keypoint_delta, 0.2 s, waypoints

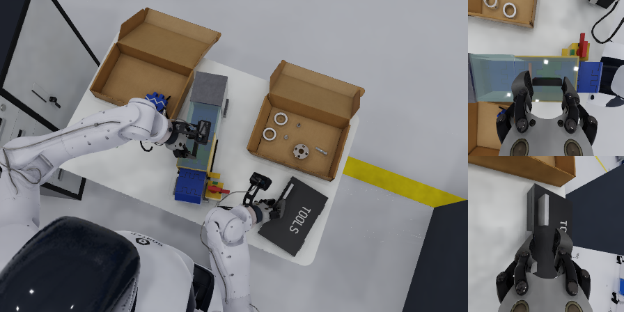R 153 1245 163, 73 59 34, 68 -59 -44, 35. L -115 1154 330, 57 82 -10, -17 0 -99, 59. Camera 1321, 1 97 25, 100 -1 0

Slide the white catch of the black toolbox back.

R501500499482516512518485489 L500502498497500485503500515
